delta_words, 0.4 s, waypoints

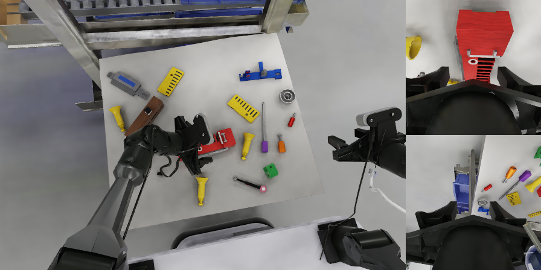R 352 604 166, -16 83 53, -96 -1 -27, 58. L 5 707 167, 56 81 15, -30 3 95, 74. Camera 750, 1 96 27, 100 -1 0

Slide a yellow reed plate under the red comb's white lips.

R left 134 down 35 away 85 tipaway 2 ccw 24 tipleft 2 open 1 L left 100 up 61 near 32 tipnear 4 ccw 26 tipleft 4 open 1
